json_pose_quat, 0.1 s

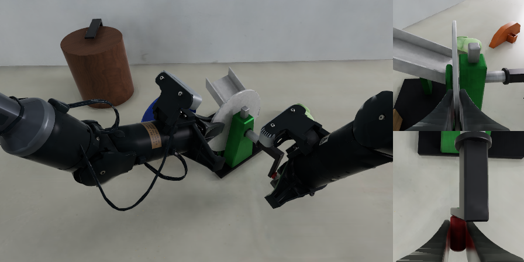R 270 -154 54, 31 27 -91, 65 -76 -1, 13. L 342 -40 116, 58 -72 -38, -78 -63 1, 4. Camera 8 -15 451, 69 2 -72, 1 -100 -1
{"right": {"position": [0.270, -0.154, 0.054], "rotation": [0.075, -0.918, -0.336, -0.195], "gripper": 0.013}, "left": {"position": [0.342, -0.040, 0.116], "rotation": [0.245, 0.749, -0.356, 0.502], "gripper": 0.004}}

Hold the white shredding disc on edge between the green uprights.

{"right": {"gripper": 0.000}, "left": {"position": [0.343, -0.042, 0.116], "rotation": [0.244, 0.749, -0.357, 0.502], "gripper": 0.000}}
